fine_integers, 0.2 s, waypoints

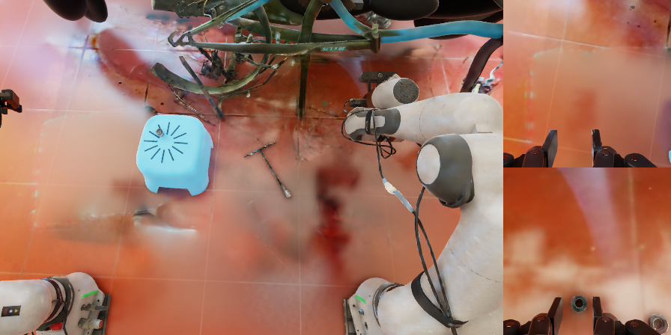R 692 -488 33, 42 -1 -91, -2 -100 0, 32. L 489 578 333, 21 3 -98, 14 -99 0, 36. Camera 85 -87 1034, 33 1 -94, 2 -100 -1
69161,-48838,3283,30640,-356,6765,3182,48872,57813,33329,-31053,-2113,-3365,3609

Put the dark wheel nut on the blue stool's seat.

69878,-48807,2112,30650,-321,6787,3231,48873,57809,33328,-31054,-2115,-3353,3605
